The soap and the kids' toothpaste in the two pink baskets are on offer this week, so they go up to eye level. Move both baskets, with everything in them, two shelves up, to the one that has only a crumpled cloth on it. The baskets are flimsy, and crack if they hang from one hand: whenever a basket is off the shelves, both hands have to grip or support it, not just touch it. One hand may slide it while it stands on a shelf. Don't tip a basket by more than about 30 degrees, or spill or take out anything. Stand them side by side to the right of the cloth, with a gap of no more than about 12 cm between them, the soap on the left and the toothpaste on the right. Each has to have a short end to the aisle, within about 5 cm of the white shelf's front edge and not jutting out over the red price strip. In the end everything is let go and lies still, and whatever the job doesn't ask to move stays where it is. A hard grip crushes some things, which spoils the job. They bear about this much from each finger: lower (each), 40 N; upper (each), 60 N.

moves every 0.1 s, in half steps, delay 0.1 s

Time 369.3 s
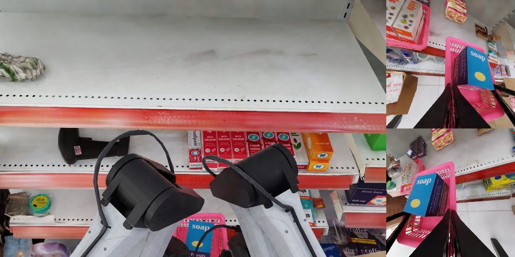C546 R521711351472570566593537500005 L490712352523569569593463505005

R478356461520512501497 L478354463519498497496
R490346468521514502497 L491346473521498497496
R495334488525512504497 L500334492526496496496
R494328503528512507497 L500326503529496496496
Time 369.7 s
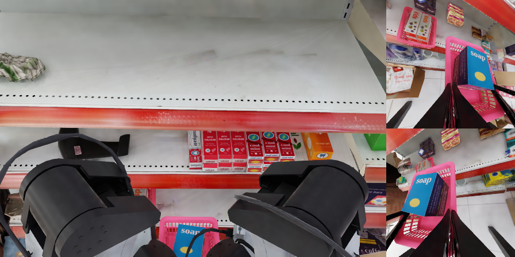C546 R516693339474573564594534500004 L485693340523571567593465505005

R492328512531510507497 L495322515530494494496
R489326518531512507497 L489324518530494494496
R488326522531512507497 L488324522530494494496
R486324526531512507497 L485320525530494494496
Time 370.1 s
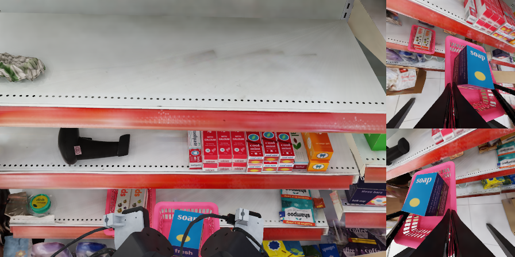C546 R514671335474571566594534501004 L484671336524569568593464503005

R475322528531512507497 L475318528531494496496
R466318531532512509497 L467314530531496496496
R457316530531512510498 L459312529531496496496
R455316527529512511498 L453310526529498496496
